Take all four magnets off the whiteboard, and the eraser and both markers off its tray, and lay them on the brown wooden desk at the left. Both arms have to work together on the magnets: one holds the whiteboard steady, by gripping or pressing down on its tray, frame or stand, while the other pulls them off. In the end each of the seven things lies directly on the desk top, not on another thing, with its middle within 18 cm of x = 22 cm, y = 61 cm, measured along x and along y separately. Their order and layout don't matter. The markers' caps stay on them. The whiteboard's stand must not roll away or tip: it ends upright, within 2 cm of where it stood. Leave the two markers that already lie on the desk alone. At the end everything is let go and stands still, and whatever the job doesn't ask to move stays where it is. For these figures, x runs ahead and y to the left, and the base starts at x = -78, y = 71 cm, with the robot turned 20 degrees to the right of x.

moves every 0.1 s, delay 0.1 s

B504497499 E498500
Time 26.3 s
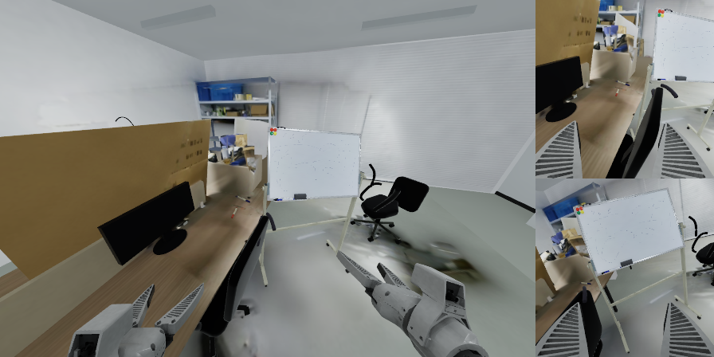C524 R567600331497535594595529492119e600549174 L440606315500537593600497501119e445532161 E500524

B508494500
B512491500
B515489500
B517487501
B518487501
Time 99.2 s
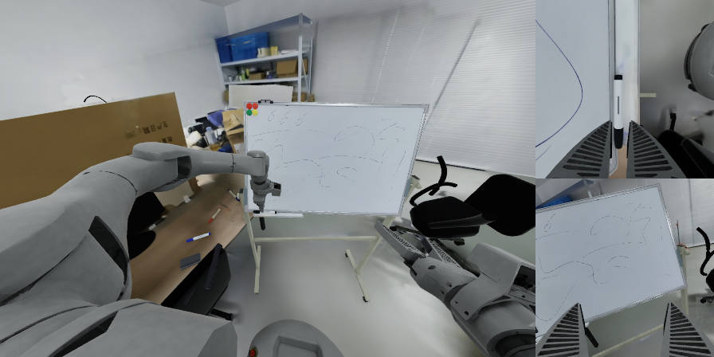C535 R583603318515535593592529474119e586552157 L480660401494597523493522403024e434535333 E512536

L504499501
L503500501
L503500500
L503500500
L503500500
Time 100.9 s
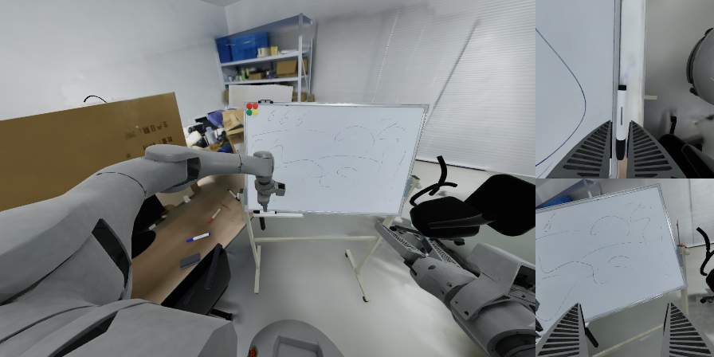C535 R583603318515535593592529474119e586552157 L484662403494597523496523403024e439537334 E512536

L501509502
L501511503
L500511503
L501508503
L501506504
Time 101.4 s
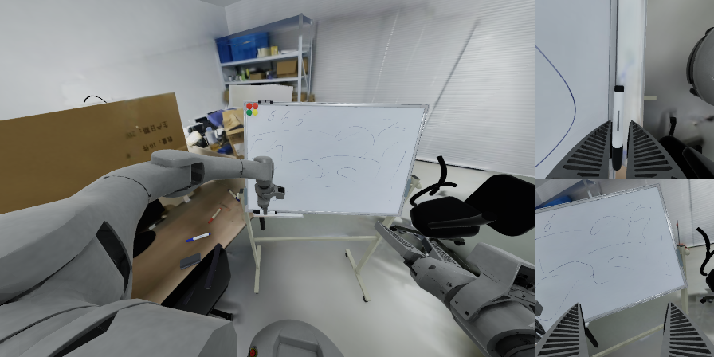C535 R583603318515535593592529474119e586552157 L483667403494597523496522403024e441540334 E512536

L501505504
L500505503
L500505502
L500500500500500500500 B500500500
L500500500 B500500500
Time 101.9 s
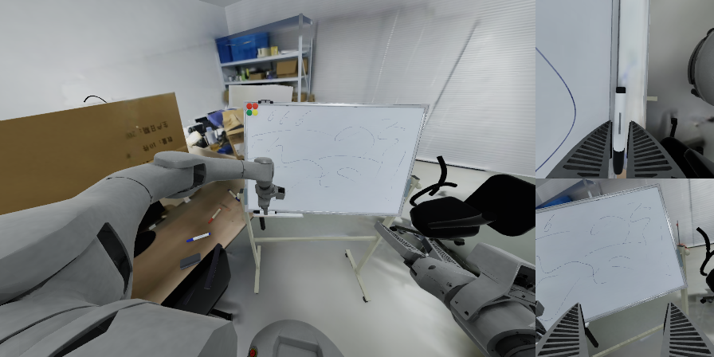C535 R583603318515535593592529474119e586552157 L484669404494597523496523403024e442541334 E512536

L500495499
L500495500
L500497501
hold
hold
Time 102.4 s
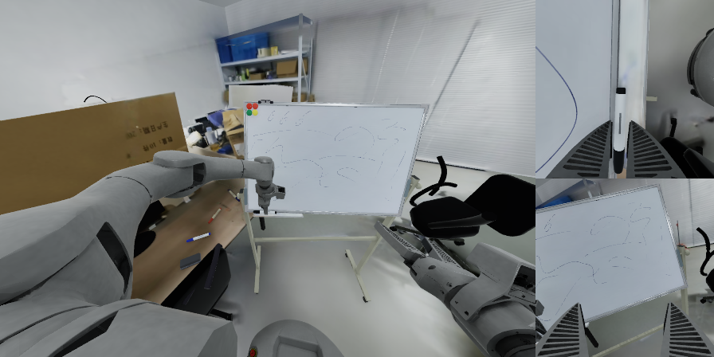C535 R583603318515535593592529474119e586552157 L484668404494597523496523403024e442541334 E512536

L499499500500500500495
L499499500500500500495
hold
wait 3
L499502501
L499504502
